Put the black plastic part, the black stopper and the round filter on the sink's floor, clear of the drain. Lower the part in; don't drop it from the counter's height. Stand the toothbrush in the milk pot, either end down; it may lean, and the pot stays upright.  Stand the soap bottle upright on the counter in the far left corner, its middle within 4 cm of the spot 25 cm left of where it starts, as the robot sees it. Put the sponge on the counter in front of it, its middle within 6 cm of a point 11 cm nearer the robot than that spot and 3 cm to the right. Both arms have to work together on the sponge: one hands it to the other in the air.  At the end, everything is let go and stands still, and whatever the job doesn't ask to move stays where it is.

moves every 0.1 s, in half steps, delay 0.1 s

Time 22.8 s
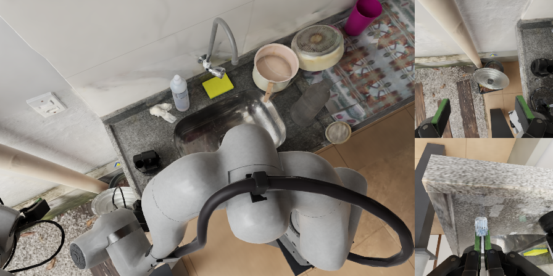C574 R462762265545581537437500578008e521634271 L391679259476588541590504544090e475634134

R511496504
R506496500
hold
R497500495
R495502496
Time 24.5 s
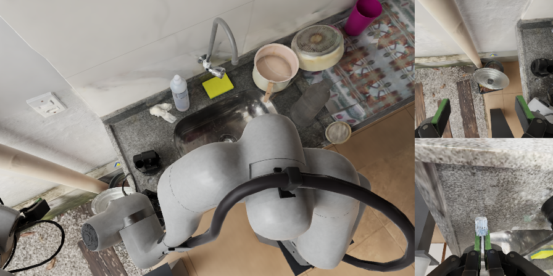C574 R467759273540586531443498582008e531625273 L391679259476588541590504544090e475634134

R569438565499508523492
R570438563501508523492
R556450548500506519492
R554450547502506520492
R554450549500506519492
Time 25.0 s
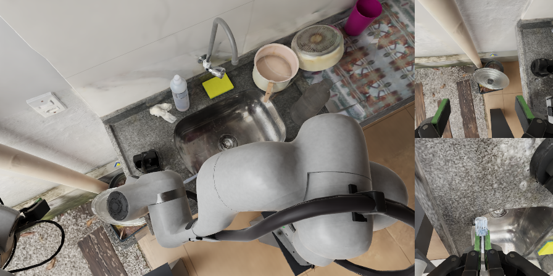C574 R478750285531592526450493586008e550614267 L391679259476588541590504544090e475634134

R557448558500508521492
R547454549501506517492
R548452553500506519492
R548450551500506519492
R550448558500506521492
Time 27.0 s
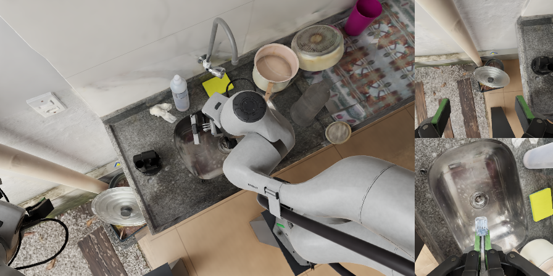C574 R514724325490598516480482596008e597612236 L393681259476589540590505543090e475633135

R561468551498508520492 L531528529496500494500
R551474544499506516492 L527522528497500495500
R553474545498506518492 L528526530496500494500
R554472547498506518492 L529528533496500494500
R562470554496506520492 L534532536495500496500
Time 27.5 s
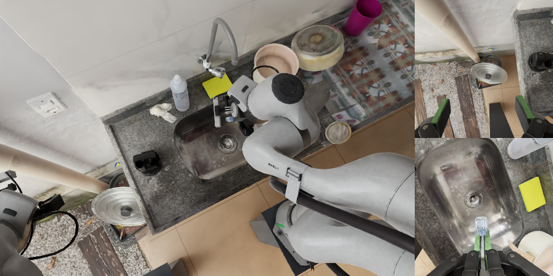C574 R525720333480597516488482598008e603615233 L397686262479591536591505541090e473631136

R550474546497506516492 L529528533
R552472546497506516492 L531530533495500496464
R553470551496506518492 L533534534496500494464
R561466560496508520492 L538538538494500494467
R552468553497506516492 L531530533496500494477
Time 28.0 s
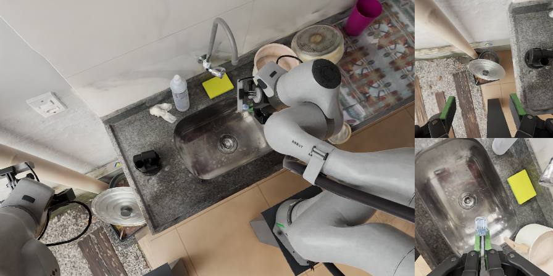C574 R537716343467593516498482598008e608617232 L403692267481593532592505539068e470627140

R556468554495506515492 L533532536496500494487
R557466556495506515492 L534532536496500494500
R566464561493506517492 L538536540494500494500
R555470550492504512492 L533528536496500494500
R555472558491504514492 L534530538496500494500
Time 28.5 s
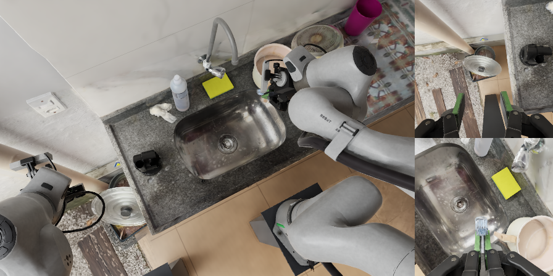C574 R547711352456588518506483598008e611618233 L409699271484595527593504538054e467622145

R552476565491506514492 L535532541494500494500
R555476577491506516492 L540534545494500494500
R540480591490506518492 L543536548492500493500
R526484601490506518492 L545538550492500493500
R514490606491504516492 L544536552492500493500
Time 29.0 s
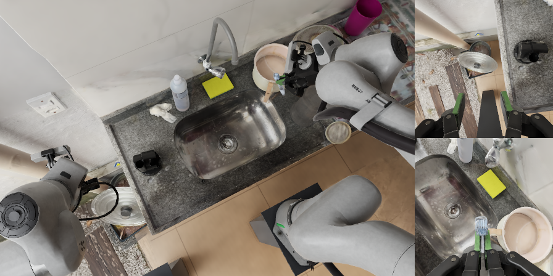C574 R556708362446582520516486598008e613617238 L414705275487596523593504536054e463618150

R502496610489504513492 L542536552492500493500
R494498616490504511492 L542536552492500493500
R489500618492504512492 L543536550492500493500
R491498598494500506492 L533526542494498494500
R489500597494500504492 L534526543494498494500
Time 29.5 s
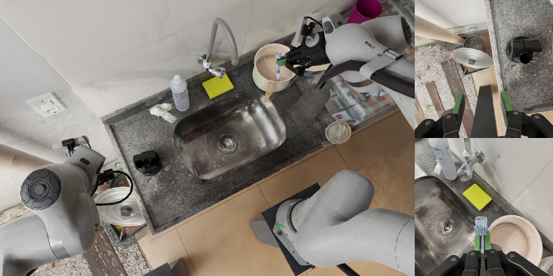C574 R556707379436574521524493597008e612614255 L421713281490598517594504534054e459613160

R488498601496502507492 L536528545494500494500
R487496611497502510492 L543534548492500493500
R491494587 L535526541494500494500
R490504577500498500492 L540532547494500494500
R487500559501496496492 L527520538496498494500
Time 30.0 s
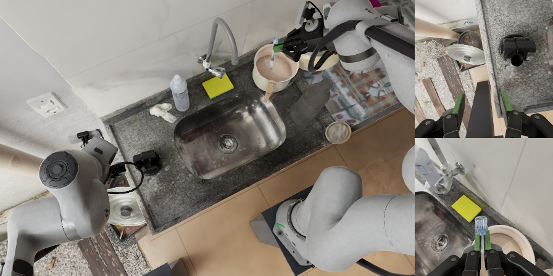C574 R554711394430568522530500595008e604613273 L427720286493599512595503532054e456610171

R483514566503496499492 L536528543494498494500
R483508560504496499492 L535524541496498494500
R478524554506496502492 L538528544494500494500
R477540545506496502492 L540532545494500494500
R478556541506494502492 L542534545494500494500
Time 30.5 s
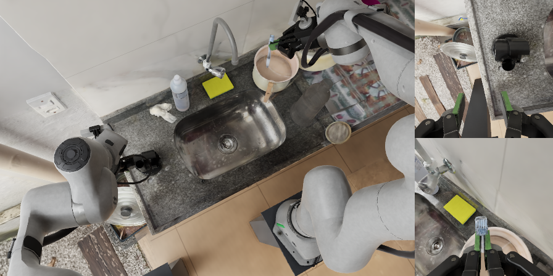C574 R553719399430568522532502595008e602615282 L432724290495600508595503531054e453608179

R482540536506494502492 L533526540496498494500
R480542536506494502492 L530524537496498494500
R482540536508496501492 L526520536495498496500
R484540537509496497492 L527518534
R486534536509494497492 L525516533497500497500
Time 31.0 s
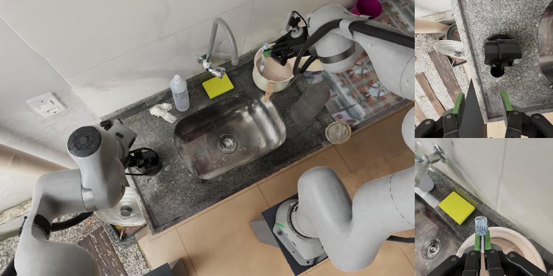C574 R550732400429567521532504595008e612622290 L437730294497600503595501531054e451608188

R489520534509494497492 L520512528
R495510536510494495492 L517510526
R498502539512494495492 L513508525498498499500
R498498539512494495492 L513506523
R500496540512494495492 L512506523
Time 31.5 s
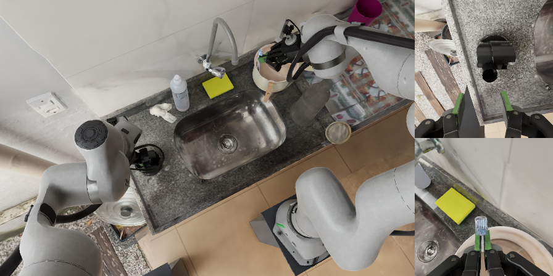C574 R547741400428566520531505595008e617627296 L440733296499600501595500530054e449608193

R500494540510496495492 L510506520
R500492540510496495492 L510504520500500500500
R498498539511494493492 L510504520
R498498537511494493492 L508502520
R499498535511494493492 L507500517
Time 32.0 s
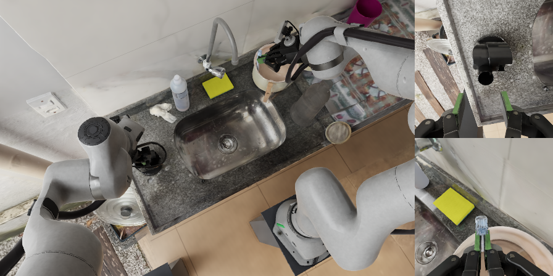C574 R547742401427566521532505595008e618629297 L442734298500600500595500530054e448608195

R502498534511494493492 L505500516
R502498532509494492492 L503498516
R502498532509494492492 L503496516
R503498530509494492492 L504496514
R503498530509494492492 L503498511
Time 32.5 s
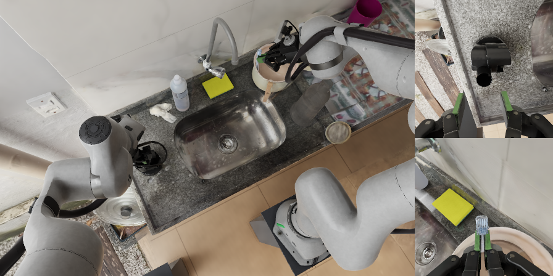C574 R546742401427565521532505595008e619630298 L442734298500600500595500530054e448608196

R501498530509494492492 L501500509
R501498530509494492492 L499500504
R501498530509494492492
R501498530509494490492
R501498530509494490492
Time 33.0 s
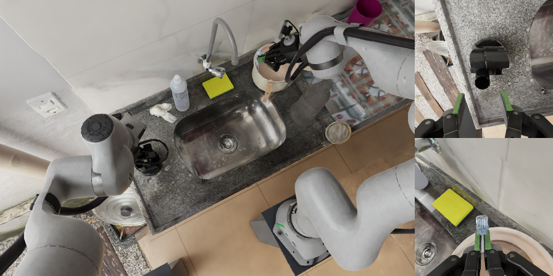C574 R546742401427565521532505595008e619630298 L442734300500600501595500530054e448608197

R501498528509494490492
R503498528509494492492
R503498528509494492492
R503498528509494492492
R503494530509494492492 L498512499
R503492530509494492492 L498524499
R502490532509494492492 L500546500
R502488532509494492492 L501560498
R502488532509494492492 L502554494
R502488532509496492492 L502552494
R502490534509496492492 L500544494
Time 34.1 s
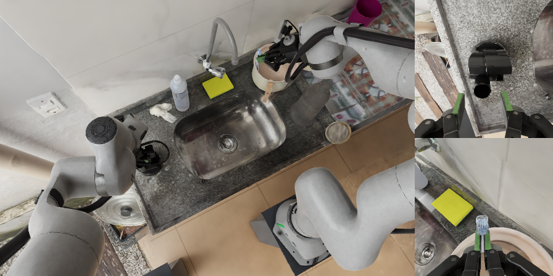C574 R546742401427565521531505595008e619630298 L442741301500600501595500530054e446609202

R502490534509496492492 L500540494
R502492532508496494492 L500536494
R503492524506498496492 L499528491
R503492516 L499524491
R505492510 L499522491
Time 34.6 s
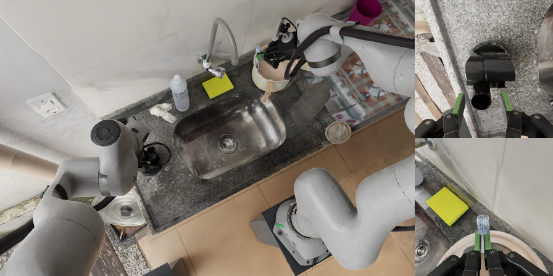C574 R546742405429567521529500596008e618631299 L443747301500600501595500530054e444610207

R504494508 L498522493
R504494508 L498524493
R503494505 L497520491
R501494503 L497514491
R499494502 L497510491
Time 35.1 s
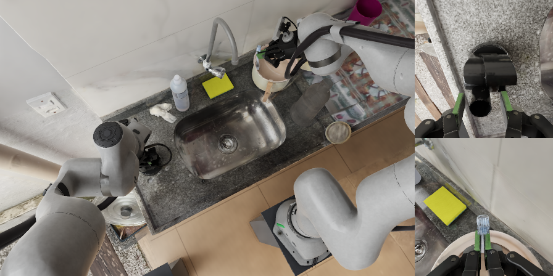C574 R547742406429567522529499596008e618631300 L443750301500600501595500530054e443611209

R498496499 L496506492
R498496499 L494504492
R499496497 L495504490
R499496497 L496504492
R499496497 L496502492
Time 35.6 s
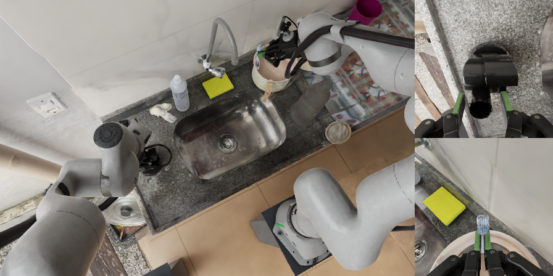C574 R547742406429567522529499596008e618631300 L443751301500600501595500530054e443611210

R499496497 L497500495
R499496497
hold
L500496500
L500496500
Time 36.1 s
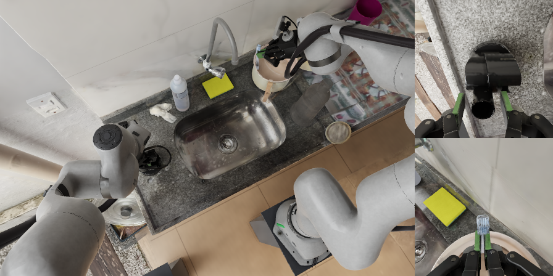C574 R546742406429567522529500596008e618631300 L442752300500600501595500531054e443611210

L500496500
L500496500
L501496498
hold
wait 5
R499502497500500500527 L502500501498500499460
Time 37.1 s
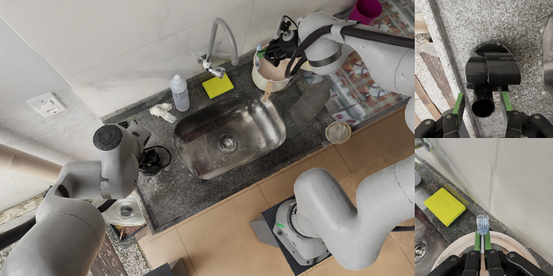C574 R547741406429567522529500596008e618631300 L442751300499600501595500530054e443611209

R501502498500500500527 L502500501498500499460
R501502498500500500526 L502500501498500499460
R501502498500500500517 L500500500498500499460
R501502498500500500507 L500500500498500499468
L500500500498500499469
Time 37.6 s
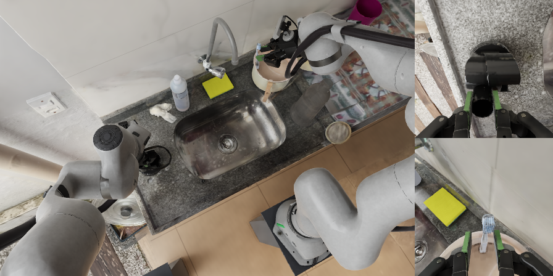C574 R547741406429567522529500596035e618631300 L442751300499600501595500530031e443611209

L500500500498500499469
L500500500498500499469
hold
hold
hold
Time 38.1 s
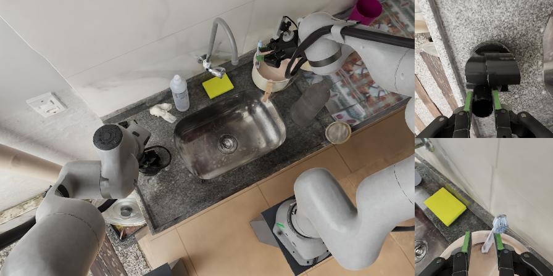C574 R547742406429567522529500596035e618631299 L442751300499600500595500530031e443611209

hold
R507488498 L501478503
R516476495 L501456503
R530452491 L501434504
R544434487 L501418504
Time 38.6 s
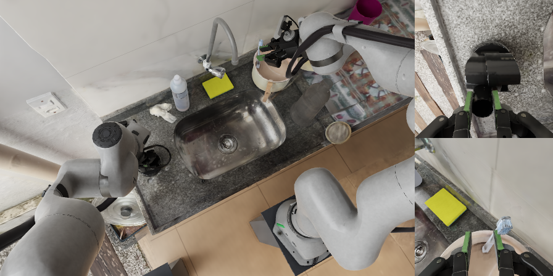C574 R547740406428566522529500596035e618630298 L442749299499600499595501531031e444610208

R545426485 L503434503
R539430483 L504456501
R528442484 L504480499
R519454485 L505494497
R509472490 L504500499
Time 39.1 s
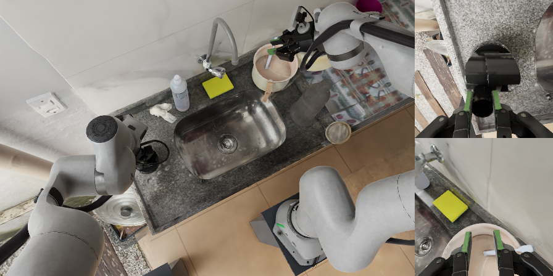C574 R555727404428566522529499596035e617624289 L442740300499600499595501532031e446609202

R506476494 L504500499
R503478497
R503476497
R504476499
R504476499
